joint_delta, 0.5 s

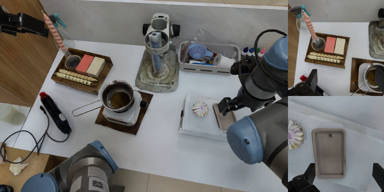R joints -55 -74 -132 -63 90 18, 350 -227 130, 0 0 -100, 28 -96 0, 88. L joints -45 -54 -111 -85 70 40, 375 366 409, 47 -2 -88, 0 -100 2, 88. Camera 74 -14 753, 42 16 -89, 17 -98 -9

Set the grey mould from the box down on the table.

R536445454600500521500
